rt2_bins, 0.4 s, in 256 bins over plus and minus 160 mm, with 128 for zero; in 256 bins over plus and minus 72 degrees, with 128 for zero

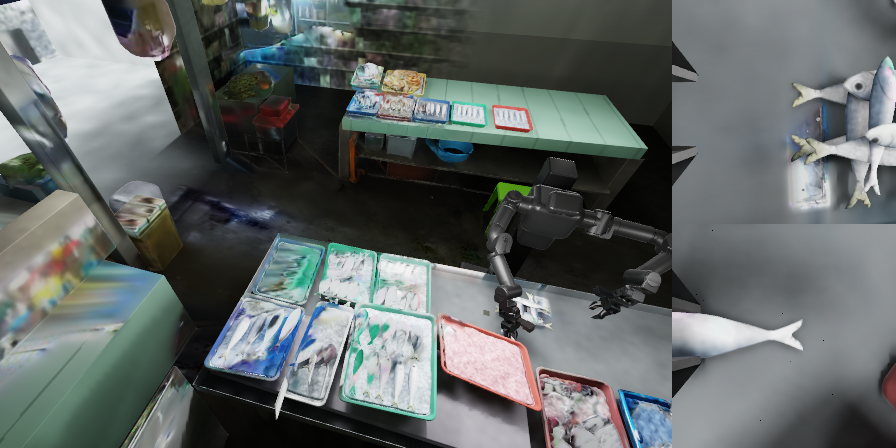R 600 -53 16, 28 36 -89, 79 -61 0, 33. L 380 295 168, 3 -31 -95, -100 -10 0, 49. Camera 1717 -632 1717, -66 -26 -71, -37 93 0

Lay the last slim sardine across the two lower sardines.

0 128 128 134 128 128 127 192 128 128 128 128 128 128 135
